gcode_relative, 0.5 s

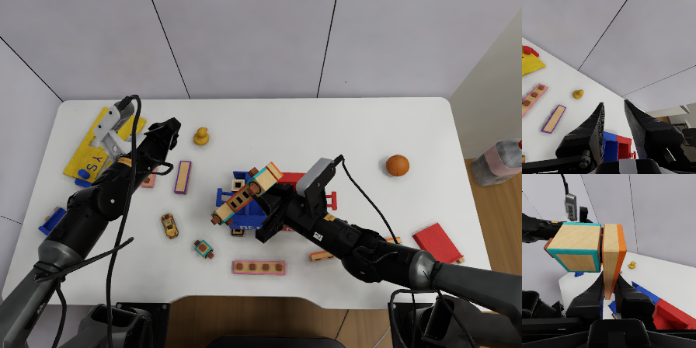R 236 35 270, 59 78 -18, 71 -62 -34, 15. L 360 213 285, 85 -26 -45, 17 -68 71, 34. Camera 12 8 854, 40 3 -92, 0 -100 -4

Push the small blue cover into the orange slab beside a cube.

T1 G91 G1 X0.0 Y0.0 Z0.0 A0.0 B0.0 C0.0 S0.0
T2 G91 G1 X12.4 Y51.5 Z-29.6 A5.8 B0.2 C6.6 S32.6
